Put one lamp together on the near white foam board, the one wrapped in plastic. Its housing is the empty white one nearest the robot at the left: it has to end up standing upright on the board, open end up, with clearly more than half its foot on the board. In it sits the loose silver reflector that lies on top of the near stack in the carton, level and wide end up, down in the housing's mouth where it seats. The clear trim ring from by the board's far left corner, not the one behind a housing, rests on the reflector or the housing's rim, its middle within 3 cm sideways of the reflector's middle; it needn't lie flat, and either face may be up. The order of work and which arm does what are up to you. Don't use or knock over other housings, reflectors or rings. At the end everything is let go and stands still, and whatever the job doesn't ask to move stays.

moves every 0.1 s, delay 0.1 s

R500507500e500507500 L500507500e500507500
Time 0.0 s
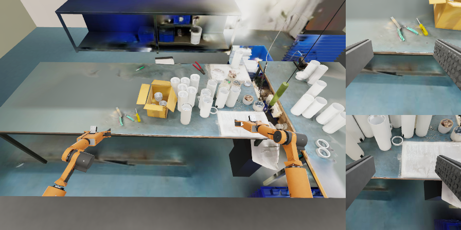C552 R600690391499569572600501501072e605645254 L402697380498566575600502501071e397648240 E500552

R498516499e499514500 L503513501e502514501
R498520499e499518500 L503517501e502518501
R499519499e500518500 L502518501e501518501
R499519499e500518500 L503518501e501518501
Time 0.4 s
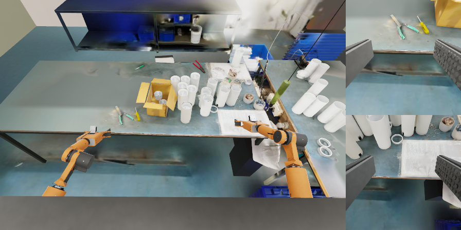C552 R600690391499569573600501501072e605645254 L401697380498565576600502501071e397647240 E500552

R499519499e499518500 L503517501e501518501
R499520499e499519500 L502518501e501518501
R499519499e499519500 L502518501e501519501
R498519499e500518500 L502517501e501518501
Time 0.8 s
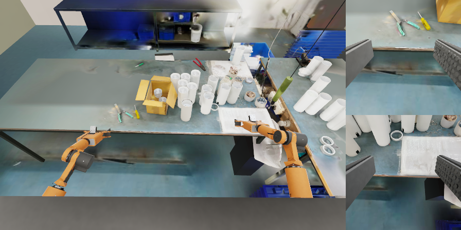C552 R600690391499569573600501501072e605645254 L401697380498566576600502501071e397647240 E500552

R498519500e500518500 L502517501e501518500
R499519500e499518500 L502518500e501518500
R499519499e499518500 L503518500e501518500
R499519499e499518500 L503518501e501518501
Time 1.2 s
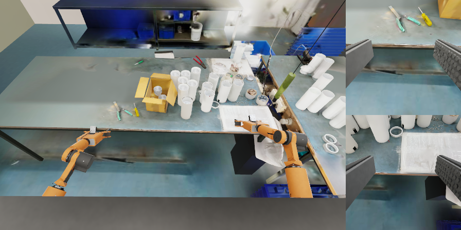C552 R600690391499569573600501501072e605645254 L401697380498566576600502501071e397647240 E500552

R499519499e500518500 L502518501e501518501
R499519499e500518500 L502517501e502518501
R499519499e499518500 L502518501e502518501
R498520499e499518500 L503518501e501519501
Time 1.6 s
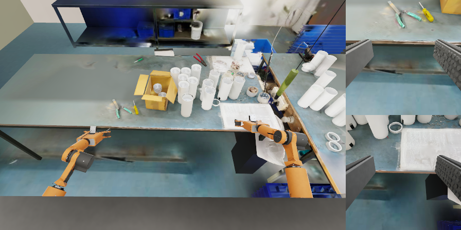C552 R600689391499569573600501501072e605645254 L401697380498566576600502501071e397647240 E500552

R498520500e500519500 L503517500e501519500
R499519500e500518500 L502517500e501518500
R499513499e499512500 L502512501e501512501
R499507499e499506500 L502506501e501506501
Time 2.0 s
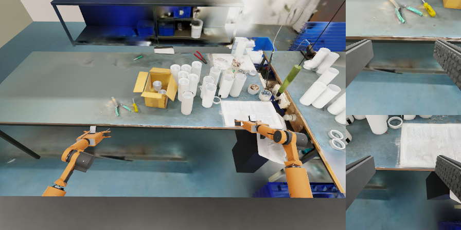C552 R600690391499569573600501501072e605645254 L401697380498566576600502501071e397647240 E500552

R499504499e500504500 L502503501e501504501
R499504499e500505500 L502502501e501505501
R499504499e500506501 L503502501e501506501
R499504500e499505500 L503503501e501505501
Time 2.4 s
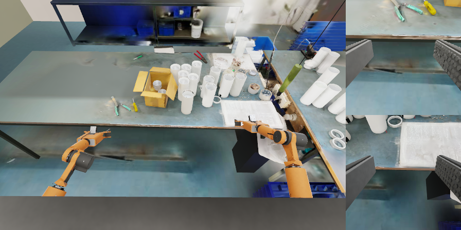C552 R600690391499569573600501501072e605645254 L401698380498566575600502501071e397647240 E500552

R499504500e499503500 L502503500e501504500
R498504499e500504500 L502502500e501504501
R498504499e500505500 L502502501e501505501
R499504499e500506500 L502503501e501506501
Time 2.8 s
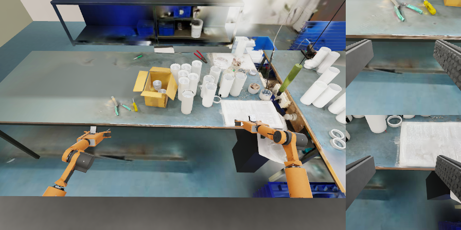C552 R600690391499569573600501501072e605645254 L402698380498566576600502500071e397647240 E500552

R499505499e499505500 L503503501e501505501
R499504499e499504500 L503502501e501504501
R499504499e500505500 L502502501e501505501
R499504499e500506501 L502503501e501506501
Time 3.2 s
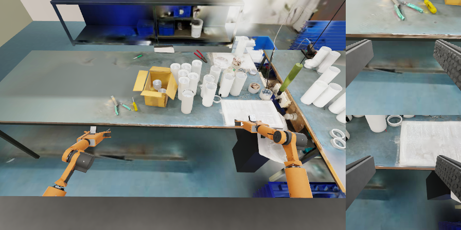C552 R600690391499569573600501501072e605645254 L401698380498566575600502501071e397647240 E500552

R499504500e500505500 L502503501e501505501
R499504500e499504500 L502503500e501504500
R499504499e499505500 L503503500e501505500
R498503499e500505500 L502501501e501505501
